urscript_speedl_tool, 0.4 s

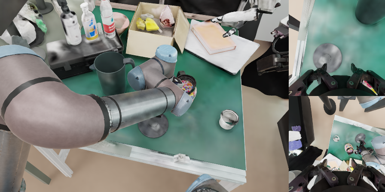R 355 424 389, -1 88 48, -100 1 -3, 87. L 74 821 512, -2 99 -12, 7 12 99, 87. Camera 858, 1 82 58, 100 -1 0

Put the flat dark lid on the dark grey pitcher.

speedl(in_tool([0.000, 0.000, 0.000, 0.00, 0.00, 0.00]), a=5) # right
rq_move(1) # right
speedl(in_tool([0.005, -0.009, 0.009, -0.01, 0.00, 0.05]), a=5) # left
rq_move(0) # left
